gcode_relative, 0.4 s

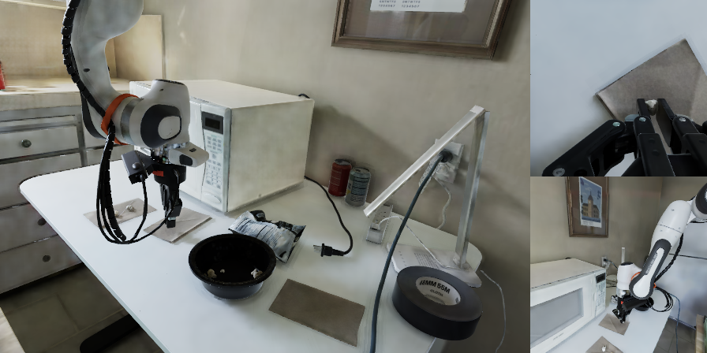R 470 131 36, -2 1 -100, 35 94 1, 15. Camera 60 -517 471, 71 60 -37, 67 -74 8

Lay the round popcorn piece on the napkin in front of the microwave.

G91 G1 X0.0 Y0.0 Z-8.3 A0.0 B0.0 C0.0 S14.5
